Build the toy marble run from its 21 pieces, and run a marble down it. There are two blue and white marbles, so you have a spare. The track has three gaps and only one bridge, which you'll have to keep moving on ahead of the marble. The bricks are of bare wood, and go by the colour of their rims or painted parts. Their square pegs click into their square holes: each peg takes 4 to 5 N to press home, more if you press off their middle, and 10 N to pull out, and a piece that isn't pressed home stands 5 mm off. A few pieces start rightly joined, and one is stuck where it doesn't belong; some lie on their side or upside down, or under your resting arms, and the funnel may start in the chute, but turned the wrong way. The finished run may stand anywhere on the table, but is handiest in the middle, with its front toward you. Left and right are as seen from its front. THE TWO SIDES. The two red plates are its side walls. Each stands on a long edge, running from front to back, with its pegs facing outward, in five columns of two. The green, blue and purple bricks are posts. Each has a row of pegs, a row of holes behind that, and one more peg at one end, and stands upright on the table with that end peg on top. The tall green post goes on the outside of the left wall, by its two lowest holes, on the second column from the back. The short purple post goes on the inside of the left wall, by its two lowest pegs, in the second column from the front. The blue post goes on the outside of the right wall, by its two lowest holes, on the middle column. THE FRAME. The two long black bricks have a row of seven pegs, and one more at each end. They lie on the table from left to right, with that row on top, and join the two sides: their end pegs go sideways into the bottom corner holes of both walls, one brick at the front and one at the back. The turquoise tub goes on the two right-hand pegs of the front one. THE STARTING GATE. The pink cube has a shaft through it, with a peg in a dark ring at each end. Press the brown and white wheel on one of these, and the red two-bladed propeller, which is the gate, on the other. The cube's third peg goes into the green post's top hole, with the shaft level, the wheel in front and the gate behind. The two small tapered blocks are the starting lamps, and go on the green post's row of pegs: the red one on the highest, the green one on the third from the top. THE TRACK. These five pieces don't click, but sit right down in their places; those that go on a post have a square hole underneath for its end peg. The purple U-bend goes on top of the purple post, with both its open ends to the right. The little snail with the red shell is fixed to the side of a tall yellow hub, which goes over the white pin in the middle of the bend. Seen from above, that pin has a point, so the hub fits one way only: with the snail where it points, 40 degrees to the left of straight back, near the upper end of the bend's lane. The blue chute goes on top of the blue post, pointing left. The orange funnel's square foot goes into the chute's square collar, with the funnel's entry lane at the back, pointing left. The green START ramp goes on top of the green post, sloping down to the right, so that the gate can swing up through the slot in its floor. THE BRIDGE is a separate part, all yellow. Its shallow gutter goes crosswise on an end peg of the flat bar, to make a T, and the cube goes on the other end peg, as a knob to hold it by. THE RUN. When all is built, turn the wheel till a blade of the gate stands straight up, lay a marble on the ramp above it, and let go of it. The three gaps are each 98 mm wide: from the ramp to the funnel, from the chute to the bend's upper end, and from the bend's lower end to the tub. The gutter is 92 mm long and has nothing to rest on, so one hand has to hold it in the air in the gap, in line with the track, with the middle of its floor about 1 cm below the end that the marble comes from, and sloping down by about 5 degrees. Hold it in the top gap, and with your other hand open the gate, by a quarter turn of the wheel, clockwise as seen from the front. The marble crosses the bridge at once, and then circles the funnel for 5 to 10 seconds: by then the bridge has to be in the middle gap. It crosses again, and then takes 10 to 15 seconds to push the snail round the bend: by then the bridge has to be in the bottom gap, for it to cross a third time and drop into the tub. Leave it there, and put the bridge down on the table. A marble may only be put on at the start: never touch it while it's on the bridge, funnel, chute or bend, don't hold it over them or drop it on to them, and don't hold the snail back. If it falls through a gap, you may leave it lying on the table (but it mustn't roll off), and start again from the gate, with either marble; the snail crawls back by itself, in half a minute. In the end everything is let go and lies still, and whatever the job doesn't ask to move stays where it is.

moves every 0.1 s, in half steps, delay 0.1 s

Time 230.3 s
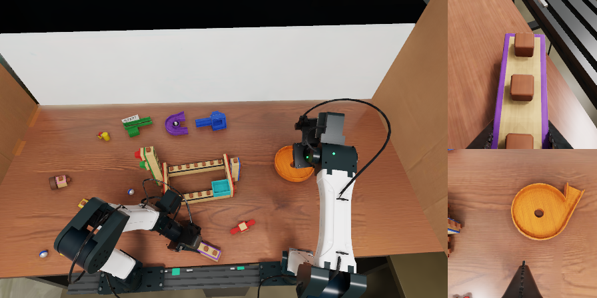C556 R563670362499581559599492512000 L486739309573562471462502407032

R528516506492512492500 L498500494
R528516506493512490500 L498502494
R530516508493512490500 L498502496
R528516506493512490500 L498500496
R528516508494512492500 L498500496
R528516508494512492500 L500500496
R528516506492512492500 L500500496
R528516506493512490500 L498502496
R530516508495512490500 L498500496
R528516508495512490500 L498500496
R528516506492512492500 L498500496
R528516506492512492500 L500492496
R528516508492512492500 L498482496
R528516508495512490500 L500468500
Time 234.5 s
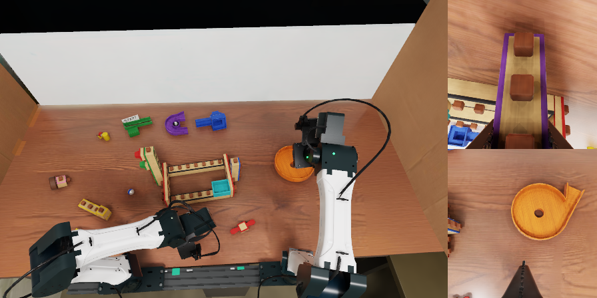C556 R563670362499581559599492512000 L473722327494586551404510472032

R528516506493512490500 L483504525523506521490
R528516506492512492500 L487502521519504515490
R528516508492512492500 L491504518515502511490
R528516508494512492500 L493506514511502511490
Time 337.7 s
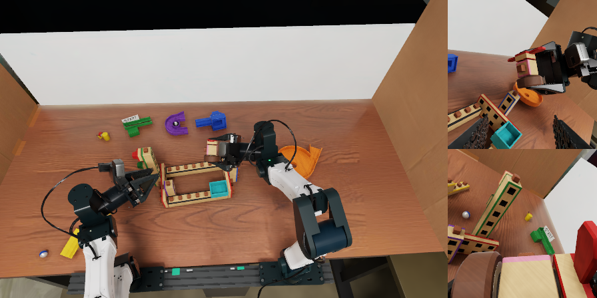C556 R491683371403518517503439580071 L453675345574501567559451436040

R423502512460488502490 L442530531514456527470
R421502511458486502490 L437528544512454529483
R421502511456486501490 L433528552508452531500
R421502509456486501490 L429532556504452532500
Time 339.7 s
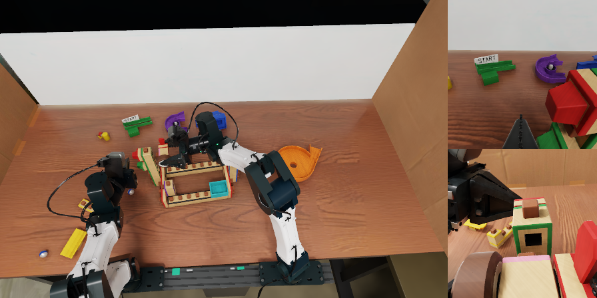C556 R452692372403519482482502598071 L424694369504524597600497496000

R488488507506502502490 L503472514506500504500
R490488507506502502490 L501472512506500504500
R490488507506502502490 L501470510508502504500
R490488507506502502490 L501472510508502504500
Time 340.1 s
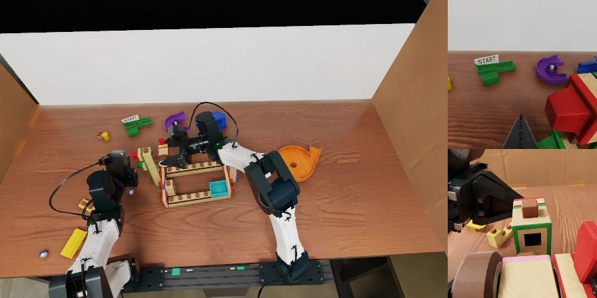C556 R452692372403519482482502598071 L425694370503524597600498497000

R490488507506502502490 L504472508506502504500
R490488507506502502490 L504476508506502504500
R490490507 L504474508506502504500
R492492504 L504476508506502502500
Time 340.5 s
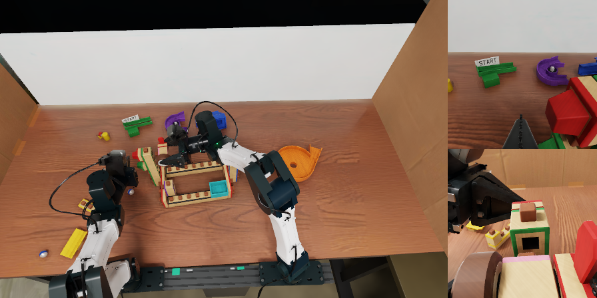C556 R451691373403518482482501598071 L424694371503523597600498497000

R496496504 L504476508506502502500
R498498502 L504476508506502502500
R498498502 L504476508506502502500
L504476508506502502500
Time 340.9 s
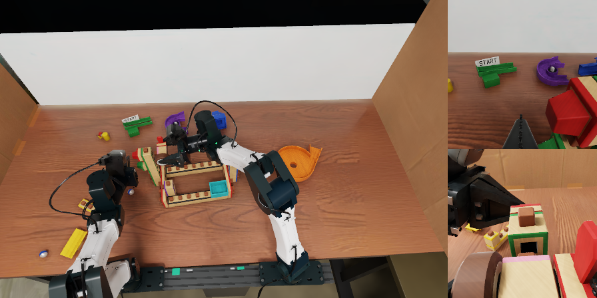C556 R450690373403518483482500598071 L424694371503523597600498497000

L504478506
L502486504
L502494502
L502494502
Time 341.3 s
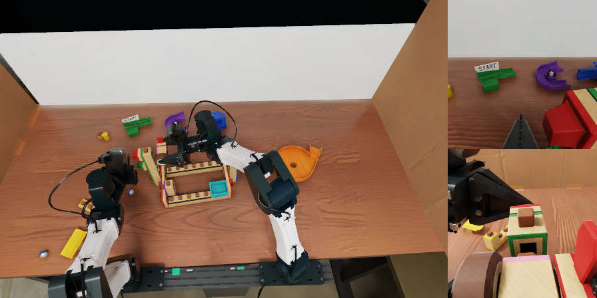C556 R450690373403518483482500598071 L425692371503521598600499497000

L502496500
L500496500
hold
L500496500
L500496500
L500496500
L500496500
L500496500
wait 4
R494498502
R488498501
R490498501
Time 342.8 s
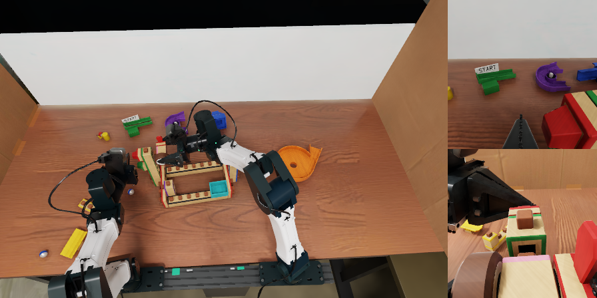C556 R450690373403518483482499598071 L425691372504520598600499497000

R496502500
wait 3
R498502500
R496502500
R496502500
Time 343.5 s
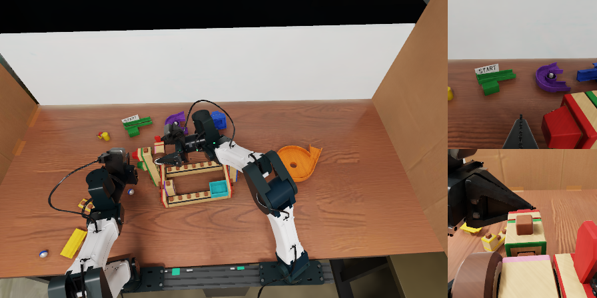C556 R449690373403518483482499598071 L425691371503520598600499497000

R494502498
R492500498
R492500500
R492500500
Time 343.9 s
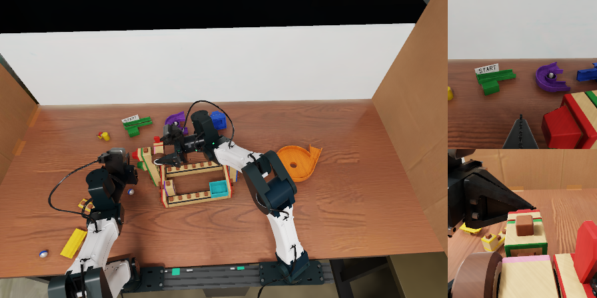C556 R448690373403518483482499598071 L425691371504520598600499497000

R490500499
R492500500
R494500500
R496502500
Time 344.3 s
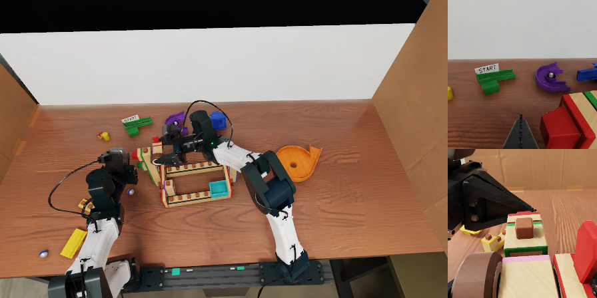C556 R447690373403518483482499598071 L425691371504520598600499497000

hold
hold
R496502500
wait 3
R488500491502500502490 L510500501500506500500
R479498487504498502490 L518500499500510498500
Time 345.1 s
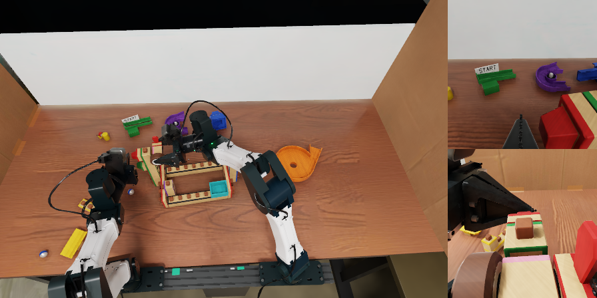C556 R447690373403518483482499598071 L425691371504520598600499497000

R479500481502496502490 L528500500500516498500
R479498479 L540500500500520496500
R479498475502494500490 L548498501500524496500
R476496469502490502490 L560498499500530494500
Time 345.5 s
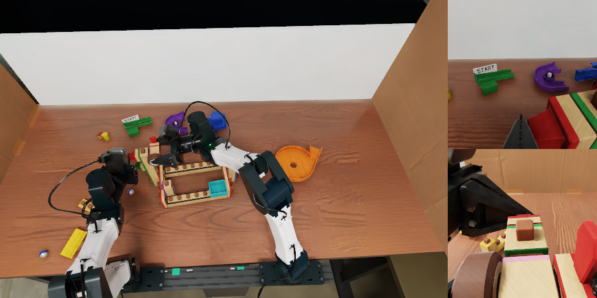C556 R445690372403517483482498598071 L425691371505520598600499496000

R474494464504490502490 L564498500500532494500
R472494462504490502490 L570498500500536494500
R474494464504490502490 L568500500500536494500
R474494464504490502490 L566500500500534494500
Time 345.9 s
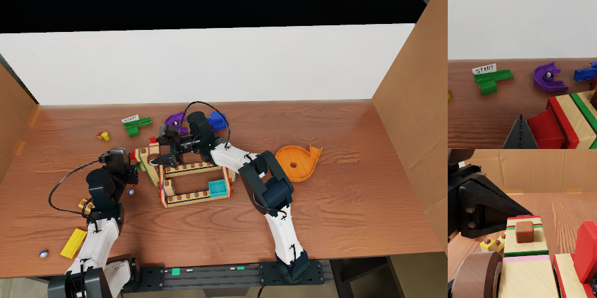C556 R445690372403517483482498598071 L426691372505520598600499495000

R482496473504492502490 L550500499500526496500
R487498481502494500490 L534500498500518496500
R493500488502496500490 L522500499500512498500
R498500494502498500490 L508500498500506498500
R502502498500500498490 L500500498500500500500
R506504502 L492502500500496500500
R504504502 L492502500
R504502500 L494502500
R504502502
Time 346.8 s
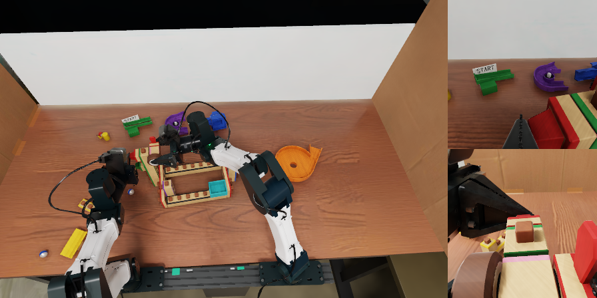C556 R445690372403517483483499598071 L426691371505520598600499495000

R504504502
R504504502
R504504502
R504504502
R504504502
R504502502
R504504502
R504502500
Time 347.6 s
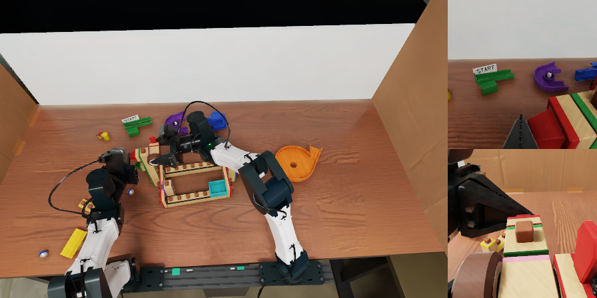C556 R445690372403518483482499598071 L426691371505520598600499496000

R504502502
R504502502
R496502494 L512500501500506498500
R489500487500496500490 L528498500500512498500
R485498481502494502490 L540498500500518496500
R479496475502492502490 L548498501502524496500
R476496469502492502490 L562496502502530494500
R470494462504490502490 L572496500500536494500
R466494458504488504490 L584496499500542492500
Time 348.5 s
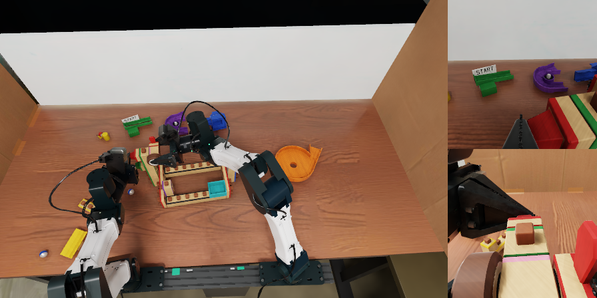C556 R444690372403517483482499598071 L426690372505520598600499495000

R465492454504486504490 L594494499502546492500
R463492450504486504490 L598496498503550490500
R461492448504486504490 L604494496501552490500
R461492446504484504490 L605496494501554490500
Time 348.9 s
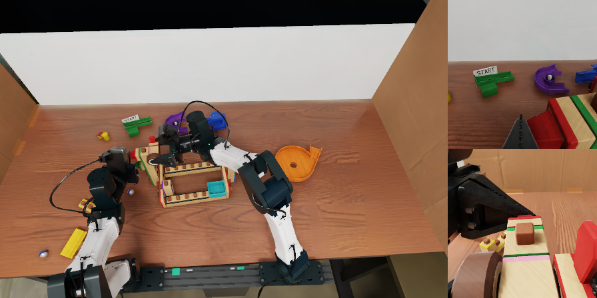C556 R444690373403517483483499598071 L426690372504519598600499496000

R463492446504484504490 L605494494500554492500
R470492456504488502490 L585496493500544492500
R478496465504490502490 L564498494500534494500
R486496473502492502490 L546500493498524496500
R491498483502496500490 L526500494498514498500
R497500490500498500490 L512500493498506498500
R504502498500500498490 L496502494498500500500
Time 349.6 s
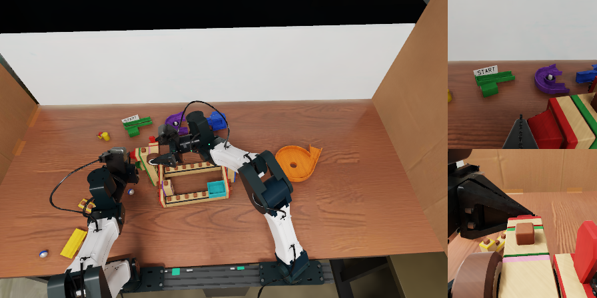C556 R444690373403517483483499598071 L426690372504520598600499497000

R502502498 L498502496
R502502496 L502502496
R502502496 L502502496
R502502496 L502502496
